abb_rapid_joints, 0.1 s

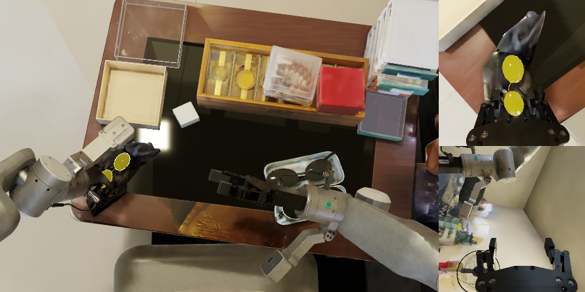R joints 16 43 -72 -80 -83 -5 -64, 280 -17 252, 20 94 27, -38 -18 91, 69. L joints -27 53 73 -93 -51 42 1, 328 209 25, 20 -21 -96, -70 -71 1, 37. Camera 159 -9 1157, 19 0 -98, -2 -100 0
T_ROB_R: MoveAbsJ [16.2,43.3,-72.2,-79.5,-82.6,-5.1,-63.7], vmax, fine, tool0;
T_ROB_R: g_MoveTo 68.7;
T_ROB_L: MoveAbsJ [-27.1,52.6,73.5,-92.6,-50.8,42.2,0.7], vmax, fine, tool0;
T_ROB_L: g_MoveTo 37.5;

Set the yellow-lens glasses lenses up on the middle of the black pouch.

T_ROB_R: g_MoveTo 69.1;
T_ROB_L: MoveAbsJ [-27.1,52.5,73.6,-92.5,-50.7,42.1,0.7], vmax, fine, tool0;
T_ROB_L: g_MoveTo 38.2;
